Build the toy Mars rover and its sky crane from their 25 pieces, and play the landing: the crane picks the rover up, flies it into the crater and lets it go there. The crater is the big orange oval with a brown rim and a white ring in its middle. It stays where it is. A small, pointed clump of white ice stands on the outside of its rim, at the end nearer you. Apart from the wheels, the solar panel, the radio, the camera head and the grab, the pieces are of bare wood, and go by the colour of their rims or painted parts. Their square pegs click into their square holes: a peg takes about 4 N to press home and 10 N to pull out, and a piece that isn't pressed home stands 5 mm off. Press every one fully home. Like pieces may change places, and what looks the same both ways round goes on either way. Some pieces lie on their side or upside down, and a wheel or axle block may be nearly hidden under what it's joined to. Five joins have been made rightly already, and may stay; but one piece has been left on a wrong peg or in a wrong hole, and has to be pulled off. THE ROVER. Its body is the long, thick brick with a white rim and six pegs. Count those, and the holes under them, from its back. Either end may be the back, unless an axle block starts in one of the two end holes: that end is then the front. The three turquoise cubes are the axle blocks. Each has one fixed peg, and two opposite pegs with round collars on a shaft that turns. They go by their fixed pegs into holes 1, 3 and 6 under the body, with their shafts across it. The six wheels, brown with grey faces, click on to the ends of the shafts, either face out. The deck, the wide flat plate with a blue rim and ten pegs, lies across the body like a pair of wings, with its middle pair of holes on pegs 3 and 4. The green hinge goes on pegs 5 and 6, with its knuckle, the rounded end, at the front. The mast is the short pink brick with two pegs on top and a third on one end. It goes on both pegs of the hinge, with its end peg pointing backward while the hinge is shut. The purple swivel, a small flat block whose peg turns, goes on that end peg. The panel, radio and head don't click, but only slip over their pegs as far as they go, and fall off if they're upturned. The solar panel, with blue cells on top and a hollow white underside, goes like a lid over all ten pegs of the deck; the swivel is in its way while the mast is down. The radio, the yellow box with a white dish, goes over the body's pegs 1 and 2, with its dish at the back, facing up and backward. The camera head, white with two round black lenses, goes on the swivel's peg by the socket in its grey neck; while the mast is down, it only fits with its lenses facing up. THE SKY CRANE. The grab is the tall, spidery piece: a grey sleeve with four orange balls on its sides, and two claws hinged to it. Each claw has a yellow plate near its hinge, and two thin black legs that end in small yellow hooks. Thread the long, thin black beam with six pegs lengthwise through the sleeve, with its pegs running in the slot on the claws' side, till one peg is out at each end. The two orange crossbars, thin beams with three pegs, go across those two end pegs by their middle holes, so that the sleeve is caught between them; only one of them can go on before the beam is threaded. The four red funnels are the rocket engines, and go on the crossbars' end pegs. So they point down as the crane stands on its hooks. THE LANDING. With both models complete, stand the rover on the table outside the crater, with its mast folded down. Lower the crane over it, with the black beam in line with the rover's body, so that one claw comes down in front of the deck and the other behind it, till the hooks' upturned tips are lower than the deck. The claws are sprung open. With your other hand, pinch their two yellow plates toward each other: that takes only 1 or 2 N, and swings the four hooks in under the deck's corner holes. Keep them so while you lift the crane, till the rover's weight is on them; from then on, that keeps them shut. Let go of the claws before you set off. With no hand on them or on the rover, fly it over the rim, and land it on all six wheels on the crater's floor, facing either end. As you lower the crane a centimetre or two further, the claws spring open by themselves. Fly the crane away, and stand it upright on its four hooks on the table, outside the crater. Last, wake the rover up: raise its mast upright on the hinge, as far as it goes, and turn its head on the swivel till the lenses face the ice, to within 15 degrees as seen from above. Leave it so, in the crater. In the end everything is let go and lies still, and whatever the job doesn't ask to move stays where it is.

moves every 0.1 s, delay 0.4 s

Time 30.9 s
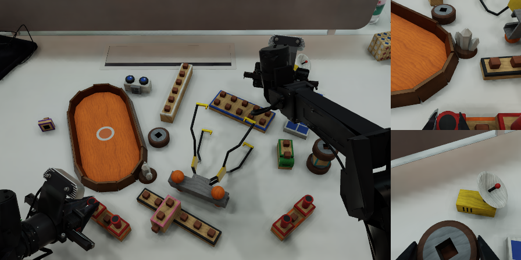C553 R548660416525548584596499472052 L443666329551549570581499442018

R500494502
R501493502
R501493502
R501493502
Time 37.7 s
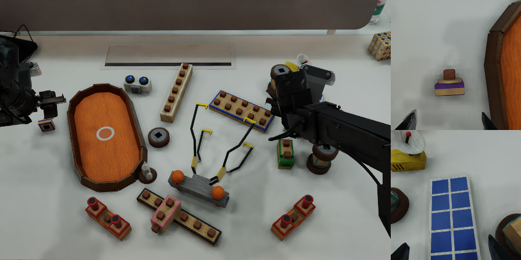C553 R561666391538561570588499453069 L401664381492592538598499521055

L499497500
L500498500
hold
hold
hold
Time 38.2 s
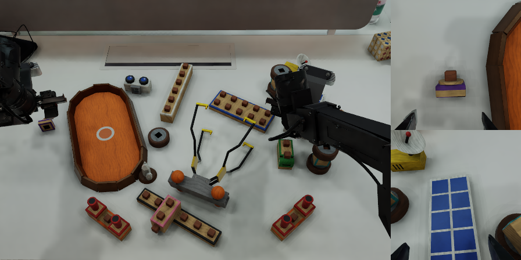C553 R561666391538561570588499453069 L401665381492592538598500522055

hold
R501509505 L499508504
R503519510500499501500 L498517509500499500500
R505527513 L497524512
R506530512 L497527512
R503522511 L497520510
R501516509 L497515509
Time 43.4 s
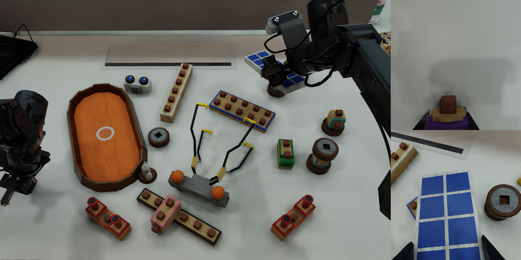C553 R536641397462573556586505551058 L402674343464593507518500598031

R486532505510488502490 L499500499500500500524
R488534506509492501490 L499500499500500500524
R491527507509495501490 L500499499499500500517
R493520507509496501490 L500498499
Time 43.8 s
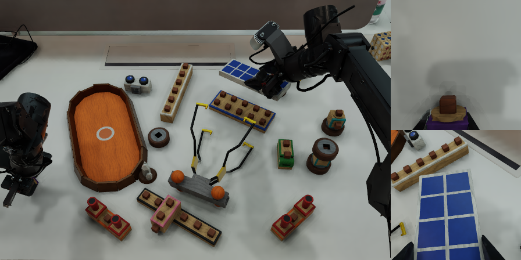C553 R526649396438566543561506579058 L402675343463593507518500598031

R494508507508497501490 L500498498
R495502507507498501490
R497498506505499500490
R498496504504500499490
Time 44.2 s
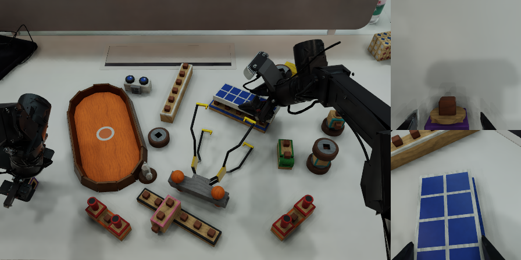C553 R524667396434564539554505584058 L402675343463593507518500598053

R499494502503500499490
R499494502
R499494502
R499493502
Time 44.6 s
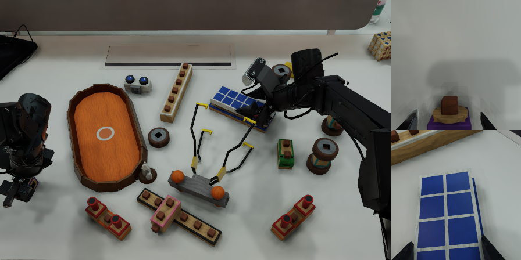C553 R523670397431560541552502585058 L402675343463593506518501598053

R499494502
R500495501
R500495501
R500495501
R500495501
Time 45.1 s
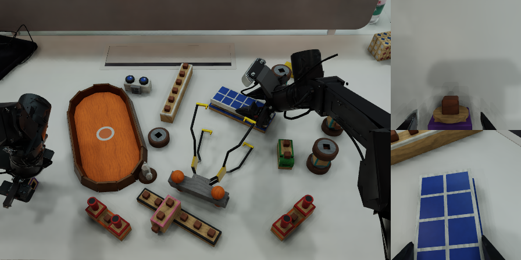C553 R523670397431560541552501585058 L402675343463593506518501598053

R500496501
R500496502
R500497502
R500497501
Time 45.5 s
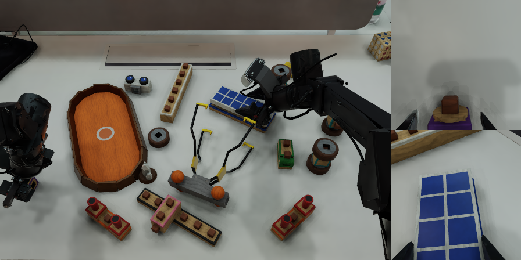C553 R523670397432561541552501585058 L402675343463593506518501598053

R499498501
R499498501
hold
hold
hold
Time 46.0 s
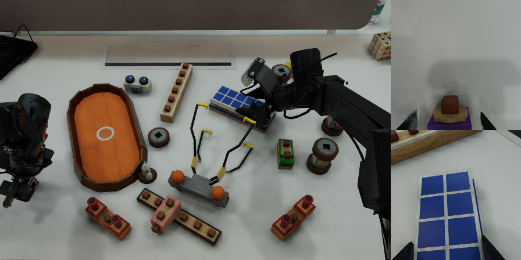C553 R523670397432561541552501585058 L402675343463593506518501598053

R500499500 L505488499
R500499500499500499490 L509476498
R500500499 L510470497499500498500
R501502499 L509472496496500496500
R501505499 L501486495490500487500
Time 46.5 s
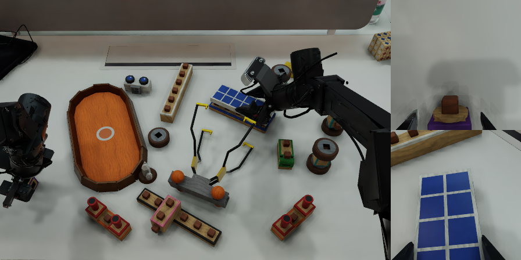C553 R523669397432560542552500585058 L402674342463593506518501598053

R501506499 L494497496485501480500
R501507499 L487507496483501470500
R501509500 L488508495484502463500
R500510501 L490506496490501461500
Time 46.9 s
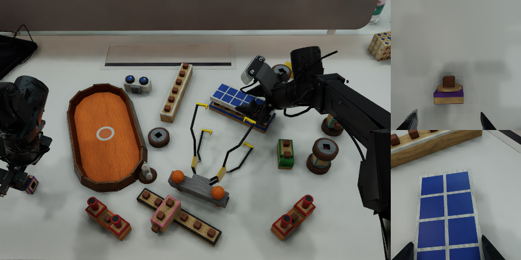C553 R523668398432560542552500585058 L405662344469595505519501598053

R500512502 L493505497494500462500
R500512501 L497503498498499467500
R500511500 L499502499501498472500
R501510500 L501501499501499480500
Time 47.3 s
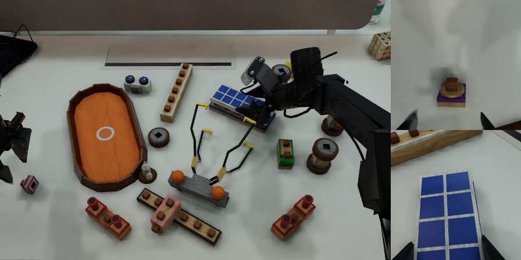C553 R523669397432560542552500585058 L399664344503599490519509598053

R501510500 L502501500502499485500
R501510500 L504501499501500491500
R501510500 L504501499500500495500
R501509500 L503501499
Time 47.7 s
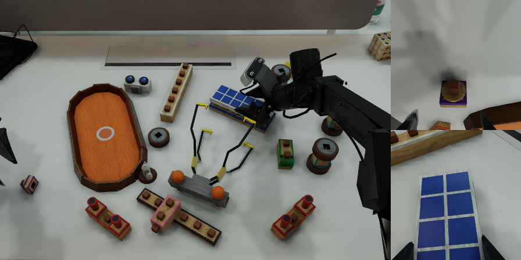C553 R522670398432560542552500585058 L394665344539592491518502598053

R501508499 L503501499
R501507499 L503502499
R501507499 L503502499
R501506499 L502502499
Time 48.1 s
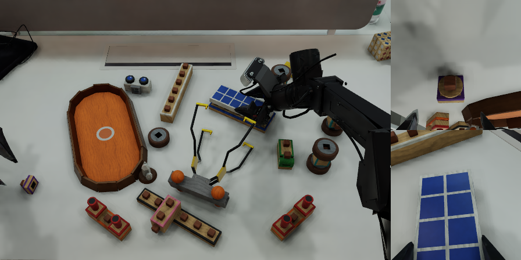C553 R522670398432560542552499586058 L395665344546588493518499598053

R501506499
R502506499
R501506499
R501506499
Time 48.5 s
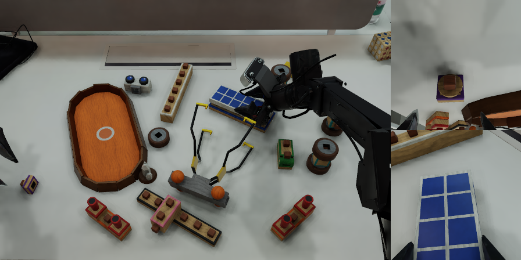C553 R522670398431559542552499586058 L396665344548588492518499598053

R501506499
R502506499
R502506499
R502505499
R502503499500502501490 L507508500
R502500500501502503490 L514517500
R502501500498502504490 L515521502
R503505500494501503490 L515518504
R501503500496501498490 L510513504
R499502498499500493490 L506509503
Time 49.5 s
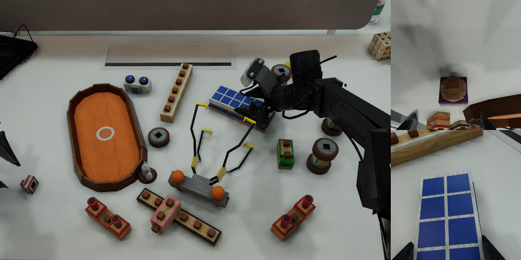C553 R522670398430557543551499586058 L397669342549586490518502598053

R500500498503500495490 L502503504
R500499497505501499490 L500499504
R502499497503501504490 L500497504502500501466
R503499498499501507490 L500496503501500500466
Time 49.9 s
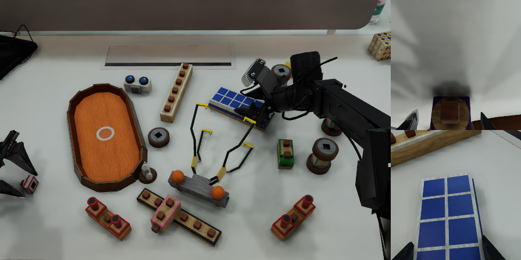C553 R522671399430558542552501585058 L403675342549586490519501598053

R501498498497500503490 L499496503501500500478
R498497498496499498490 L500497501501500500489
R499499497497499497490 L501499500500500500489
R500500497 L500500500500500500489
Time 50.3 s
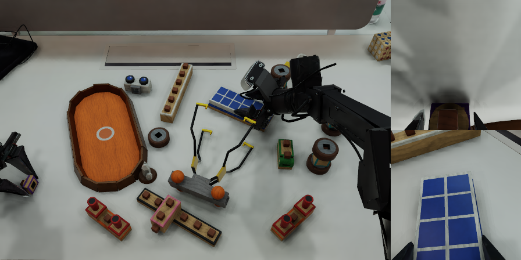C553 R522672399430556545552497585058 L403676343549587491518500598036

R500500497
R500500497
R500500497
R500500497
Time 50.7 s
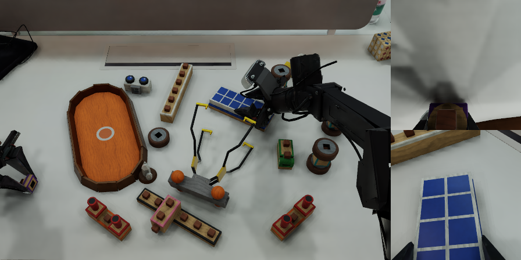C553 R522672399430556544552499585058 L403676343549587491518500598031

R500500497
R500500497
R500500497
hold
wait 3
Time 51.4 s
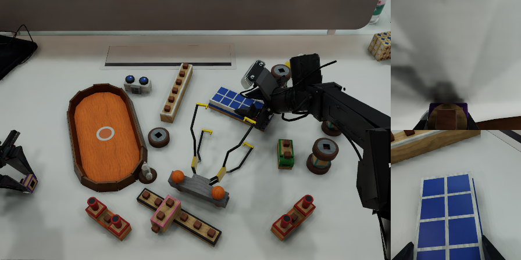C553 R522672399431557544552499585058 L403676343549587491518500598031

hold
R500499501500500501524
R501498502501501501524
R500496503502500501517
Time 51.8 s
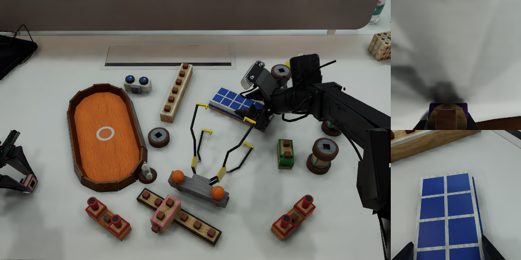C553 R523672398431558543552499585058 L403676343549587491518500598031

R499491507504500501500
R507482502504500502500 L500492500
R516475497504499503500 L500484500
R521464492505499503475 L501478499
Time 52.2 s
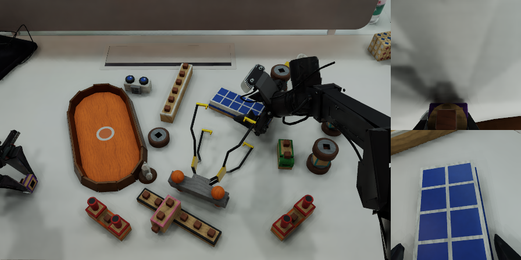C553 R523675397432560541553501585079 L403676343549587491518500598031

R522455491506499502475 L501476498
R508446492506498501486 L501480498
R496441493505497500500 L501485497
R488434492505496500500 L501492497
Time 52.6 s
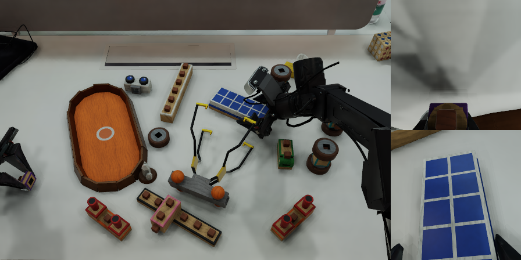C553 R526673394432561540553503585075 L403673344549587492518499598031

R488429491505496499500 L500496498
R486439487506495496500
R483452482506494493500
R475471473507489487500
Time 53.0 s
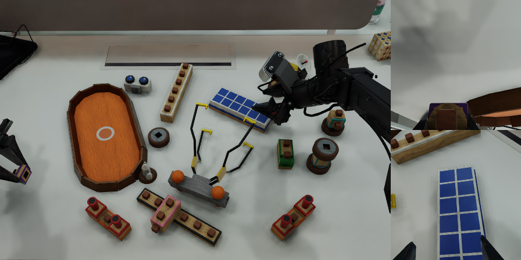C553 R530657390433562541552501585056 L403666343549587491518500598031

R470481467508486483500
R463487460511480478500
R459489455513476474500
R457492451514471472500
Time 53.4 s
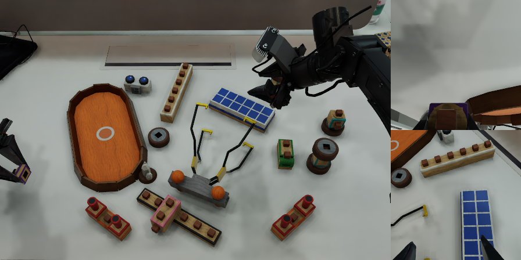C553 R524639381436568537544493590056 L403666343549587491518500598031

R457492451515468472500
R457492452515466473500
R457492453515464473500
R459493455514464475500
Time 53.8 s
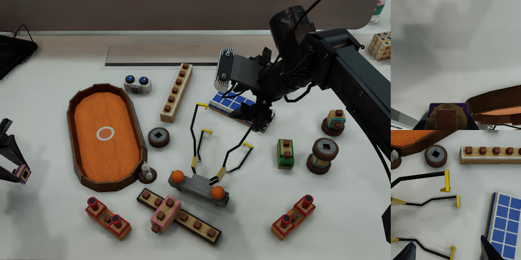C553 R511638365449581529515476596056 L403666343549587491518500598031

R462498459513465476500
R469508468509471480500
R474515475506476483500
R480528483501483486500
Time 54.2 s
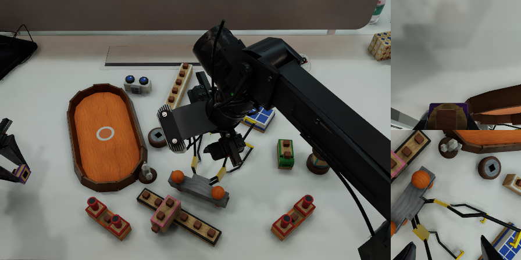C553 R492636341471593523454465582056 L403666343549587491518500598031

R484536489498488487500
R487536494497493490500
R488532496497495493500
R490521499498497497500
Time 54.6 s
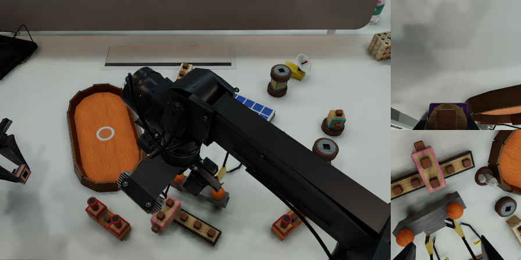C553 R484641329486597522424476561056 L403666343549587491518500598031

R491515500499498498500
R492505502
R493500503
R494497504502500503500
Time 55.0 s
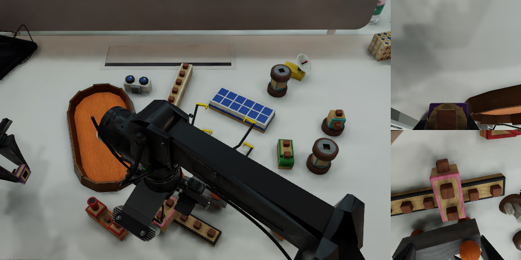C553 R481656325500599515416492553056 L403666343549587491518500598031

R495497504502501504500
R495498504502501504500
R495496504501501504500
R496496503
